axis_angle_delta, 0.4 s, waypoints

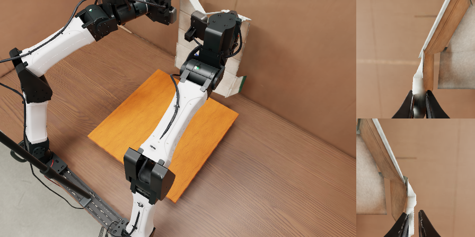R 579 -144 503, 96 29 -2, 2 1 100, 11. L 575 70 501, 97 -23 -2, -2 0 -100, 11. Camera 21 -387 917, 42 33 -85, 61 -79 0

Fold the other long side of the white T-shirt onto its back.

right gripper: 0.0
left position: 0.2 -0.1 -0.4; rotation: 0.28 0.94 0.20 0.4; gripper: 0.0
